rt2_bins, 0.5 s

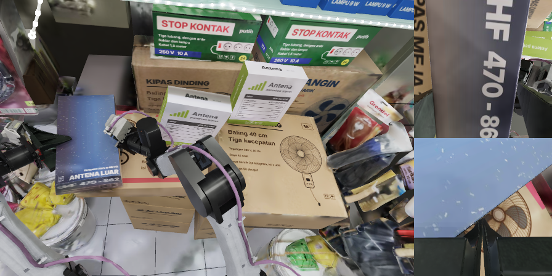R 445 200 245, 49 82 -29, 86 -39 33, 0. L 379 344 267, 74 -64 -19, 9 -18 98, 86. Camera -2 4 914, 57 -12 -81, 0 -99 15

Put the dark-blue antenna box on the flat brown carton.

0 130 117 132 126 126 126 255 129 127 129 128 128 128 22
